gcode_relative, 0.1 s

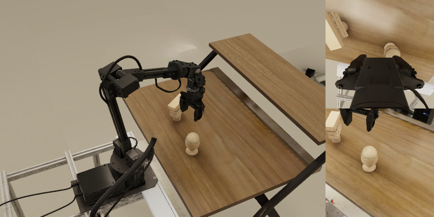R 239 52 131, -1 0 -100, 25 -97 0, 48. Camera -220 -685 869, 34 69 -64, 90 -44 0

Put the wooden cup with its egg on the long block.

G91 G1 X-4.6 Y-3.9 Z-3.4 A-0.2 B0.5 C-1.0 S49.8
